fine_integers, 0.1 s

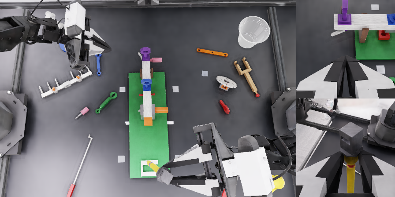R -148 -39 311, -17 97 -16, 96 20 18, 17. L 192 118 124, 2 -82 -58, -100 -3 1, 0. Camera -156 -7 800, 29 1 -96, -1 -100 -1
-14803,-3915,31146,-10734,-15434,-11288,1743,19198,11797,12397,16757,-16162,8550,0

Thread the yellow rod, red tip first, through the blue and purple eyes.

-15071,-3871,33250,-9623,-15907,-13069,0,19198,11797,12401,16747,-16166,8561,0
